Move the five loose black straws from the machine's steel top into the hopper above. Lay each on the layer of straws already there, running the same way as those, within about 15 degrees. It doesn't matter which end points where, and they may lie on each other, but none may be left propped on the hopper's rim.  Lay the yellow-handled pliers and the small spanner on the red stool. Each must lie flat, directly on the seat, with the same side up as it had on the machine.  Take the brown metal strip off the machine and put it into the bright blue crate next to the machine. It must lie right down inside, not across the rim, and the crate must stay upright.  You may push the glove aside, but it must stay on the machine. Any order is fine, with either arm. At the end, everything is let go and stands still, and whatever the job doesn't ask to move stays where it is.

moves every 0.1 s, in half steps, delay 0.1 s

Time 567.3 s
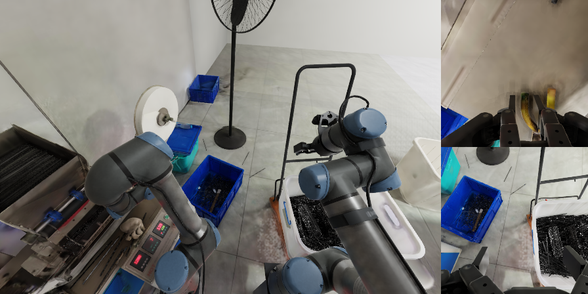C545 R586635368502588548600501494087 L389756392496599513403500476024

L502506501
L500504500
hold
hold
hold
L501502498500500500477
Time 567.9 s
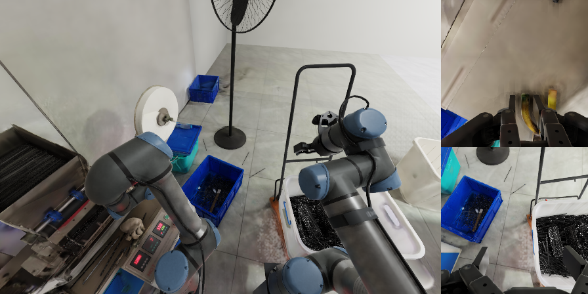C545 R586635368502588548600501494087 L389757392496599513403500476024

L501502498500500500477
L500500500500500500478
L503502499501500498489
L503502499501500498489
L503502499500500500489
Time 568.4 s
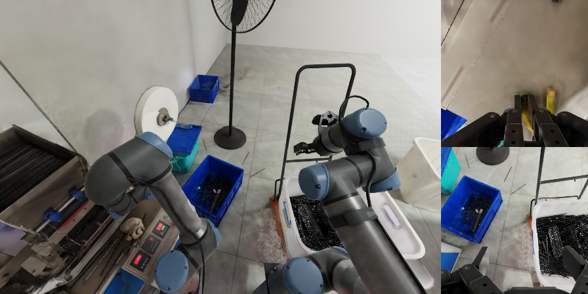C545 R586635368502588548600501494087 L389757392497599514403500476012

hold
hold
hold
hold
L511494491
L518486483
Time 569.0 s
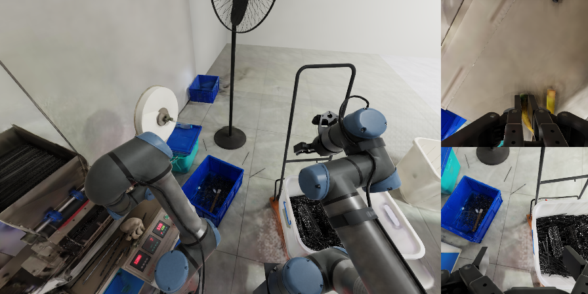C545 R586635368502588548600501494087 L389757392496599513403499476012

L535482463
L546482450
L547462440
L543440441
L525418451
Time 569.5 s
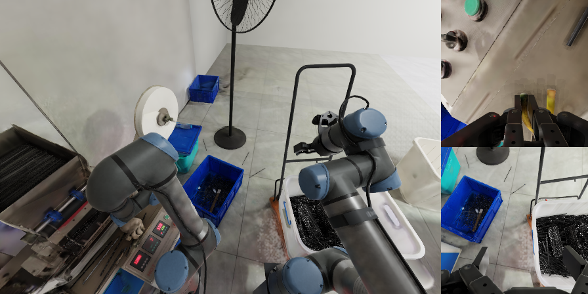C545 R586635368502588548600501494087 L399750380497599513403500476012

L515412461
L504420474
L505432478
L503456486
L501468490
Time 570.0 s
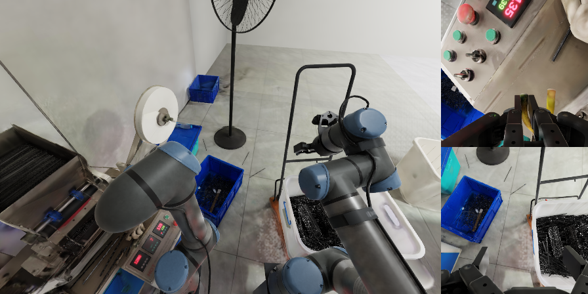C545 R586635368502588548600501494087 L401735374496599513403500476012

L501486496
L501492498
hold
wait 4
L495496484500492500490
L489492469500486500490
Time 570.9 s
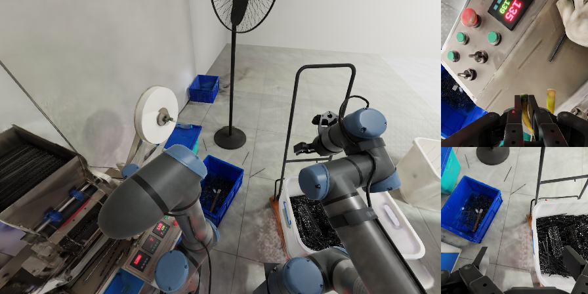C545 R586635368502588548600501494087 L402732373496599513403500476012

L480486441500474500490
L475484424500468500490
L465478396500458500490
L461474382500452500490
L456472367500446500490
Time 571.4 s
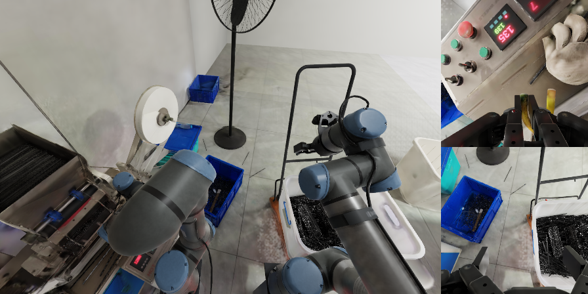C545 R586635368502588548600501494087 L395728353493599512413500450012

L455472363500442500490
L456470361500442500490
L456470361500442500490
L455470363500444500490
L455472363500444500490
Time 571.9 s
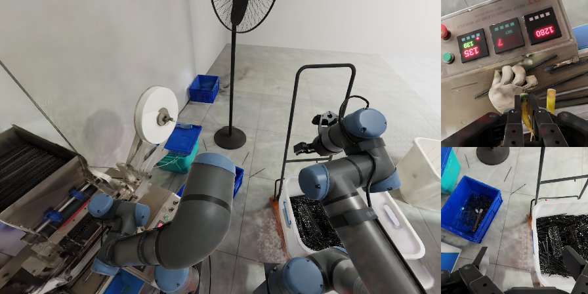C545 R586635368502588548600501494087 L385721322488599508445500417012

L462474361500442500490
L468476356500440500490
L478478356500438500490
L485482354500436500490
L499488352500432500490
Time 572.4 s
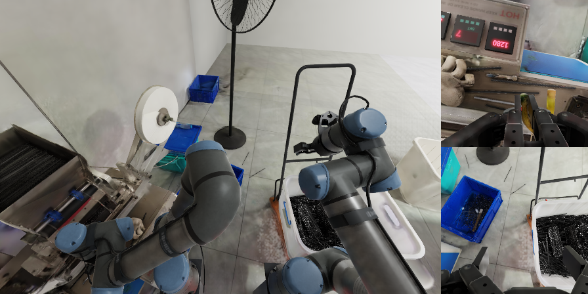C545 R586635368502588548600501494087 L378716289486599502490500401012

L507492351498432499490
L524498352498432499490
L535504358500432500490
L547510360500430500490
L554512364500432500490
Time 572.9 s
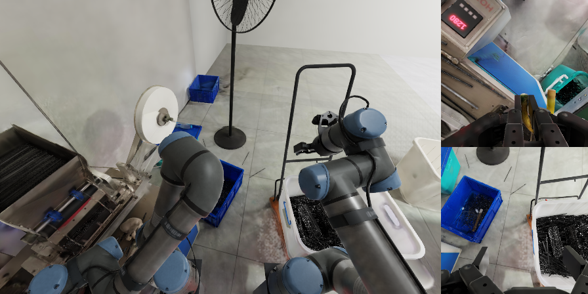C545 R586635368502588548600501494087 L384716255487599494543500410012

L560516364500432500490
L561518366500434500490
L566520370500432500490
L574522373501434498490
L585524378500434500490
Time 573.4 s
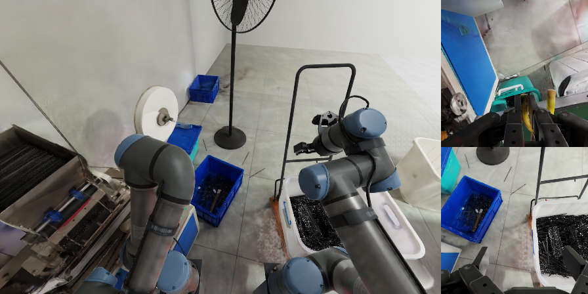C545 R586635368502588548600501494087 L398720225492599488584500445012

L589526384500436500490
L600530396500436500490
L607534405500438500490
L618536417500442500490
L621540427500446500490
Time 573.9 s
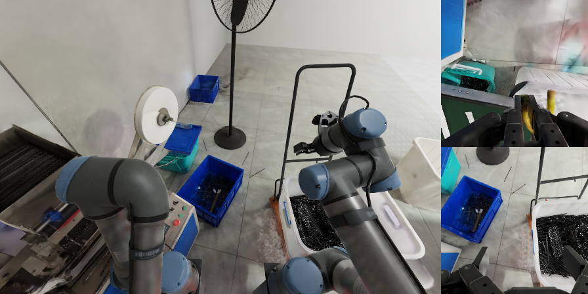C545 R586635368502588548600501494087 L419726203498599486599500488012

L628542439500452500490
L631544449500454500490
L635546461500456500490
L636548465500458500490
L637548468500460500490
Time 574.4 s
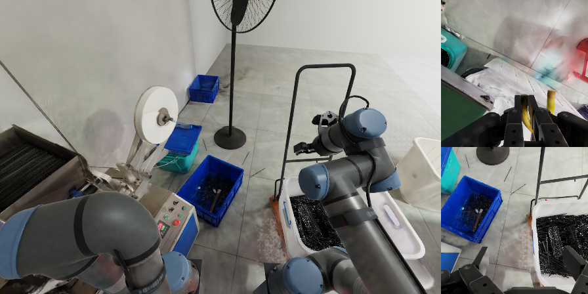C545 R586635368502588548600501494087 L452737190504599486596500529012

L637546468502460501490
L636544465500460500490
L638546466500460500490
L637546468500460500490
L637546468500460500490
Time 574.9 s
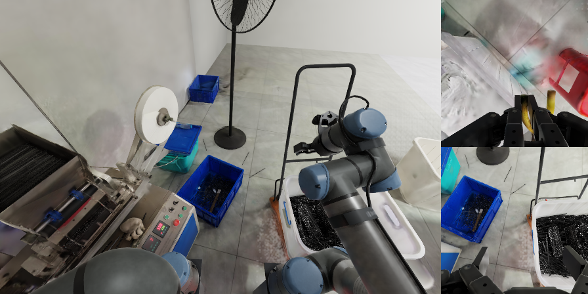C545 R586635368502588548600501494087 L480746183508599488584500555012

L637546468500460500490
L637548468501460498490
L637548468500460500490
L637548468500460500490
L637546468500460500490
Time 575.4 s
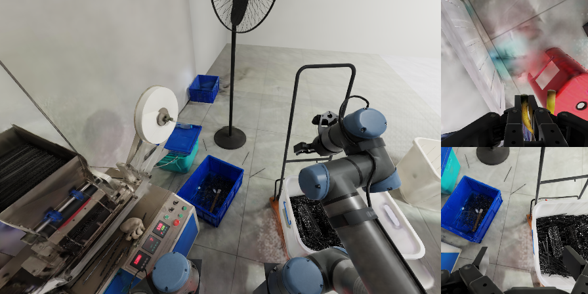C545 R586635368502588548600501494087 L515758175511599491559500580012

L637546468502460501490
L636550471500460500490
L635554475500458500490
L632562483500458500490
L633566487502456501490
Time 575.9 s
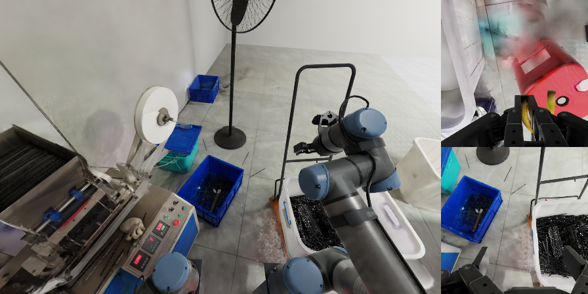C545 R586635368502588548600501494087 L543768168513599495534500594011

L630572497500458500490
L628576500500456500490
L621580509500458500490
L616582511502458501490
L598576516500462500490
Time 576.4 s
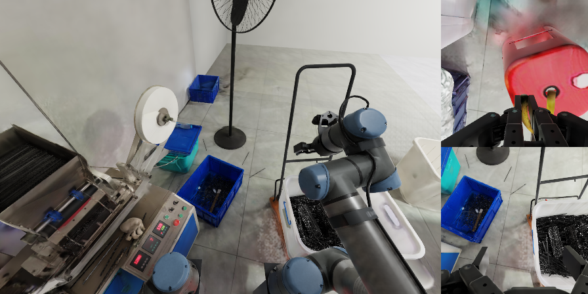C545 R586635368502588548600501494087 L573784168514599500500500600011

L587570516500466500490
L566558516500472500490
L557550513502478501490
L537534508500484500490
L527524507500490500490
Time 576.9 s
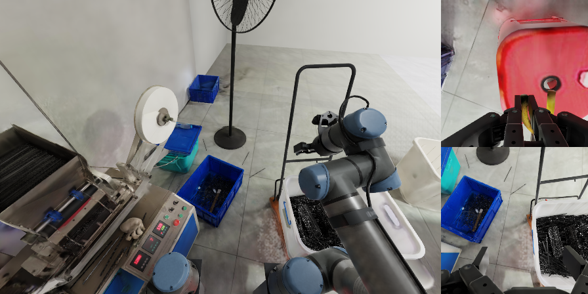C545 R586635368502588548600501494087 L591798171514599504476500597011

L511512504
L504506501
L500504500
hold
hold
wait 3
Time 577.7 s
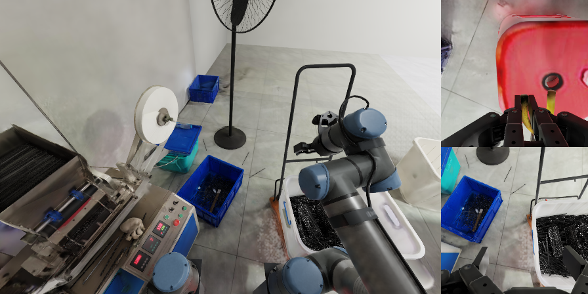C545 R586635368502588548600501494087 L593800171514599504474500596011

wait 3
L497514497
L496528494
L493552489
L494566487
L492580487
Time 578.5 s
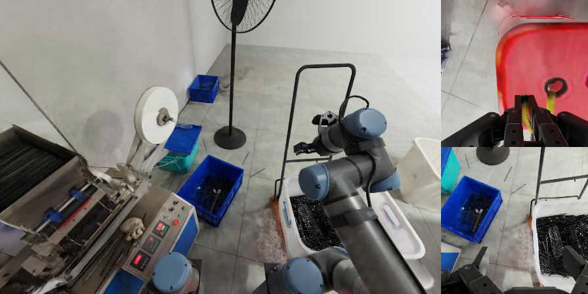C545 R586635368502588548600501494087 L592806170514599504473500596011

L491582489
L494574494
L497562497
L501544498
L501532498
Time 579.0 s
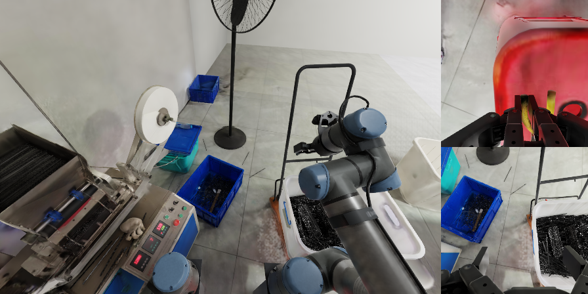C545 R586635368502588548600501494087 L591824169514599504473500596011

L501518498
L500512500
L500506500
hold
hold
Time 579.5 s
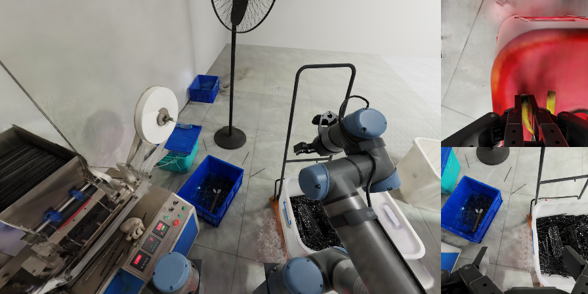C545 R586635368502588548600501494087 L590827169514599504473500596011

hold
L500498500500500500514
L500498500500500500514
L500498500500500500514
L500498500500500500505
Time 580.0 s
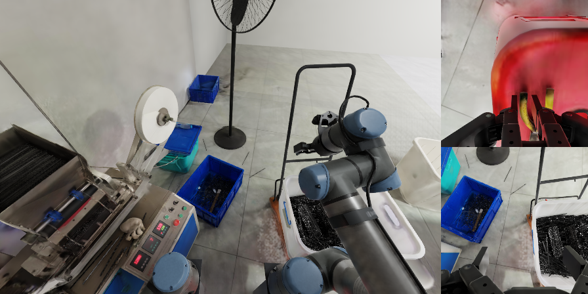C545 R586635368502588548600501494087 L591826169514599504473500596025

L500496500
L500496500
L501478498
L501462498
L501432498
L498414499
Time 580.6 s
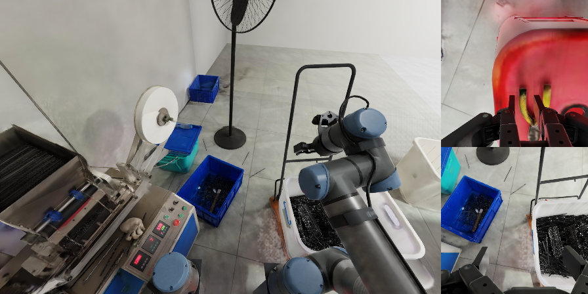C545 R586635368502588548600501494087 L590821169514599504473500596024

L478388501499502502500
L459378503499506502500
L420388507499510502500
L396408510499514502500
L372428512501516504500
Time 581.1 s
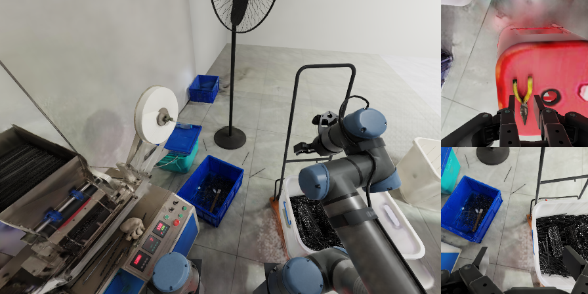C545 R586635368502588548600501494087 L577797170512599503479499598024

L369434513501518504500
L365440514499518504500
L365440514499518504500
L365440514499518504500
L367438513501518504500
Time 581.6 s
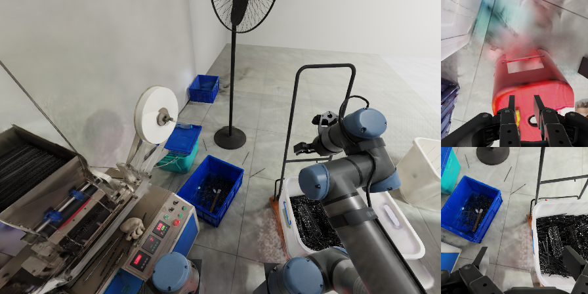C545 R586635368502588548600501494087 L549784174509600502491499600024

L365438514499518504500
L365438512498518506500
L365440514498518506500
L365440514501516504500
L364442516501516504500
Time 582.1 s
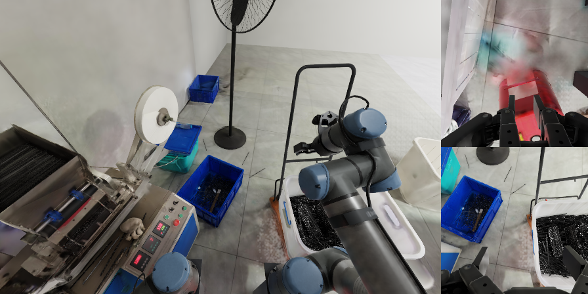C545 R586635368502588548600501494087 L515769177505600501507499600024

L364440516501516504500
L364440516499518504500
L364440516499520504500
L365442520499522504500
L366440523501524504500
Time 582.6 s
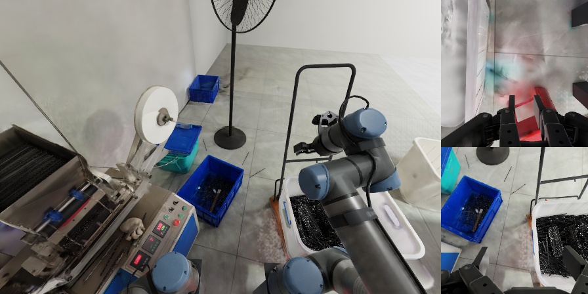C545 R586635368502588548600501494087 L487757181502600500520499598024

L365440527501526503500
L366440529499528502500
L367440534499530502500
L370438537499532502500
L369438539499534502500
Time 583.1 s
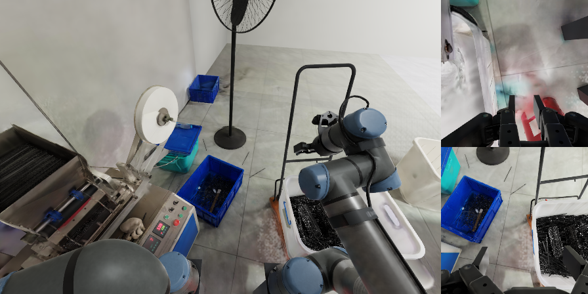C545 R586635368502588548600501494087 L453742189500600500543500590024

L370440541500536500500
L371442546500538500500
L372440548500540500500
L377444558500542500500
L379446567500542500500
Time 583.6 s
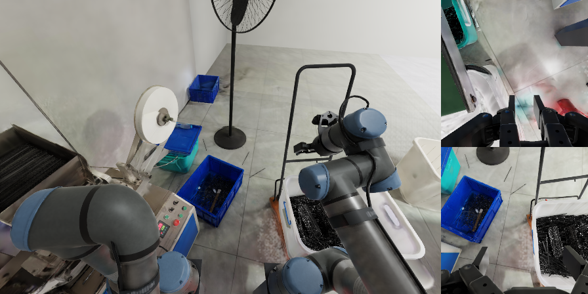C545 R586635368502588548600501494087 L426730198500600500566500575024

L385454580500542500500
L389456587499542502500
L397464601499544502500
L403468607499544502500
L415476617498542499500
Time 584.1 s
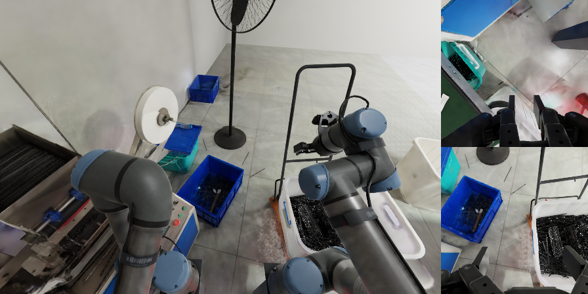C545 R586635368502588548600501494087 L399720221500600500589500545024

L421482623500542500500
L427486630500542500500
L429490632500542500500
L432494634500540500500
L435498632500540500500
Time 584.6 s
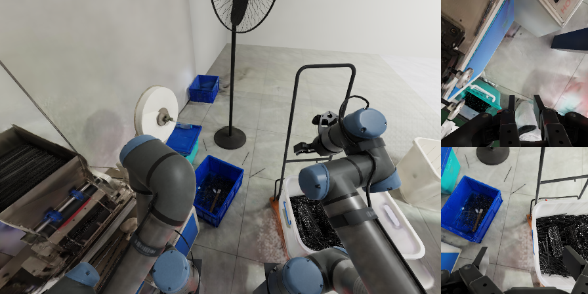C545 R586635368502588548600501494087 L382717250500600500599500513024

L439508634500542500500
L441512634500542500500
L447522634500540500500
L450526631500538500500
L459532617500534500500
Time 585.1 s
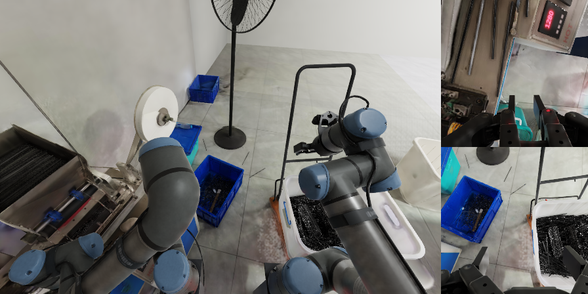C545 R586635368502588548600501494087 L369720281500600500598500480024

L465532604500530500500
L475528580500522500500
L480524567500518500500
L486516544500512500500
L489512532500510500500
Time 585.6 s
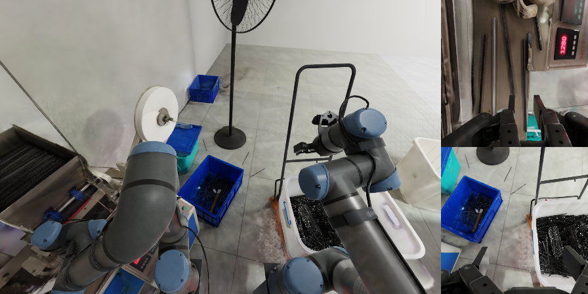C545 R586635368502588548600501494087 L363726300500600500593500463024

L493506515
L498502506
L498500499
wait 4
L494512504
L487524508
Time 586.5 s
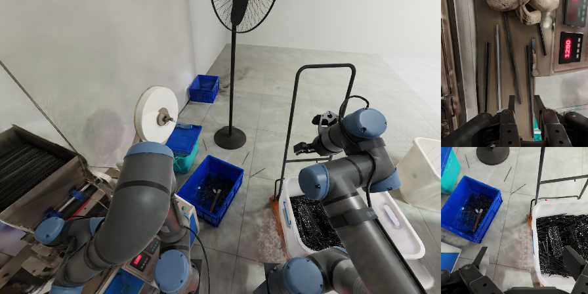C545 R586635368502588548600501494087 L362727302500600500592500461024

L478544516
L470556520
L465576522
L463586523
L473586518
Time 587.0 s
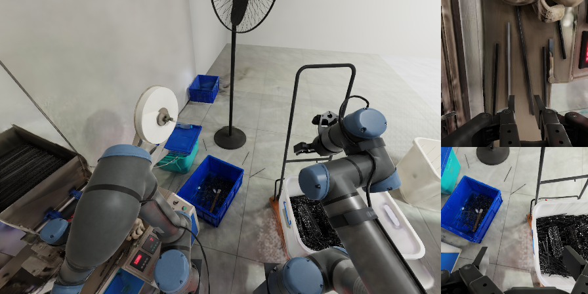C545 R586635368502588548600501494087 L355742306500600500592500461024

L483578513
L494562506
L501552504
L504532501
L504522501
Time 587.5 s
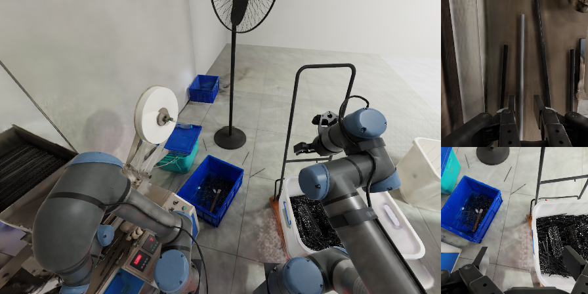C545 R586635368502588548600501494087 L353755307500600500592500461024

L502512501
L502512501
L502506501
L504504501
hold
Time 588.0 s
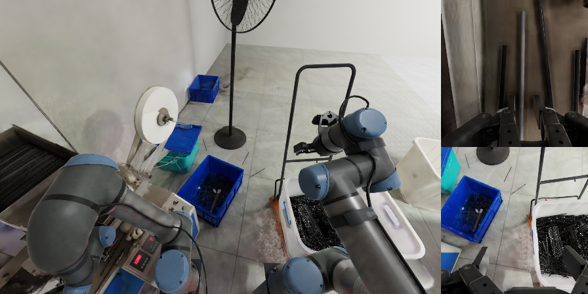C545 R586635368502588548600501494087 L353757307500600500592500461024

hold
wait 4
L500500500500502500476
L500500500500502500476
L500500500500502500477
L500500500500500500492
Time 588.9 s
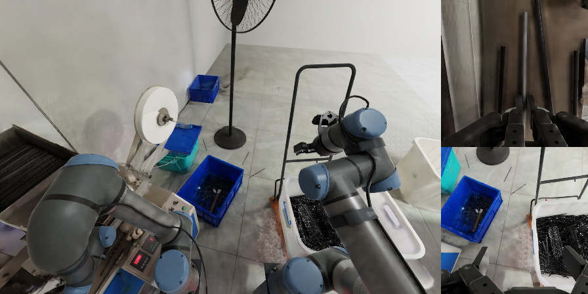C545 R586635368502588548600501494087 L353757307500600500592500460005

hold
hold
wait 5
L500484500
L500468500
L503440497
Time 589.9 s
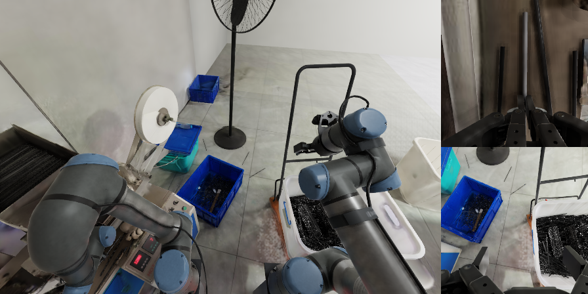C545 R586635368502588548600501494087 L353755307501600500592499460005

L506424496
L518412491
L527414488
L535430484
L535446482
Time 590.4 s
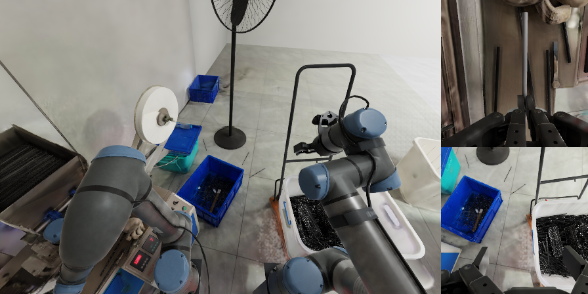C545 R586635368502588548600501494087 L357739306500600500592500460005

L528468486
L520476490
L510490495
L505494497
hold
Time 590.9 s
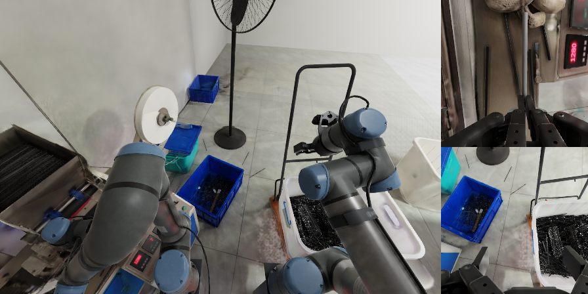C545 R586635368502588548600501494087 L362733304500600500592500460005

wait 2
L506484502
L511468506
L519436513
L522418516
L533390521
